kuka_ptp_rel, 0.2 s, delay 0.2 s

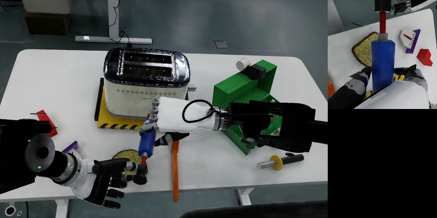R joints 67 -9 5 71 -120 -24 17, 354 127 129, -5 58 -81, 29 79 55, 34, tips 23 127 185, 26 179 204, 3 129 154, -17 138 147, -37 148 142. L joints -127 60 68 -121 -43 -6 23, 253 152 146, 18 -97 -14, -15 11 -98, 21, tips -19 109 198, -25 164 206, -4 124 152, 14 136 145, 32 148 139. Camera -3 196 690, 62 -16 -77, -11 -99 12

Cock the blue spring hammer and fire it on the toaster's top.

R: PTP_REL {A1 -0.01, A2 0.00, A3 0.01, A4 -0.05, A5 -0.01, A6 0.08, A7 -0.04}
R: GRIP(0.0)
L: PTP_REL {A1 -0.12, A2 0.12, A3 0.10, A4 -0.10, A5 0.11, A6 0.04, A7 0.03}
L: GRIP(26.8)
